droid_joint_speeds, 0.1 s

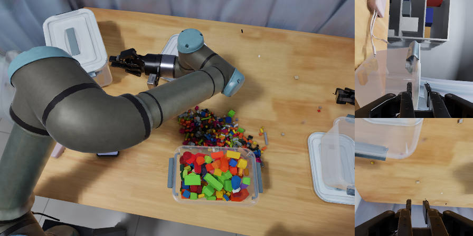R joints 57 -87 128 -169 -63 -31, 594 -431 202, 70 10 -70, -14 99 0, 22. L joints 53 -41 67 -30 -39 -89, 614 312 163, -3 100 -3, -6 3 100, 23. Camera 151 3 804, 41 8 -91, 17 -98 0

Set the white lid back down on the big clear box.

[0.00, 0.00, 0.00, 0.00, 0.00, 0.00, 0.74, -0.05, -0.13, -0.08, -0.07, -0.06, 0.20, 0.73]
